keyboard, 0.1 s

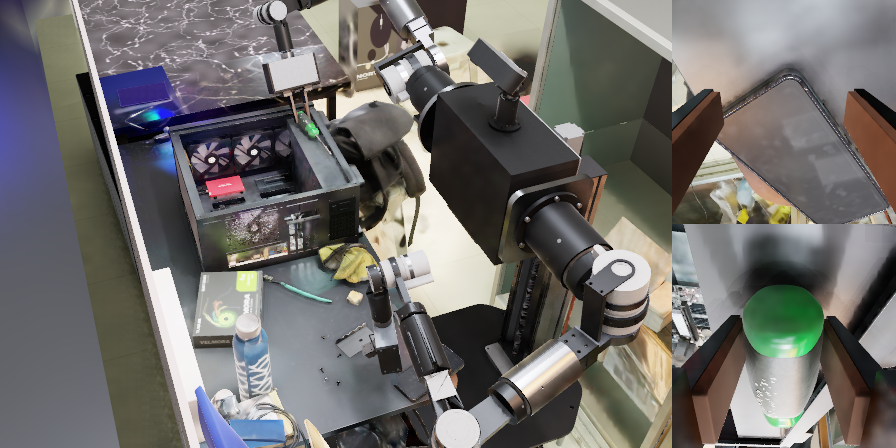R -95 1172 1782, 22 87 -45, 90 0 44, 29. L 124 1334 1032, 17 99 1, -8 0 100, 51. Camera 1392, 0 66 75, 100 0 0

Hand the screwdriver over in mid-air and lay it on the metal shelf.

R> x29 L> x1
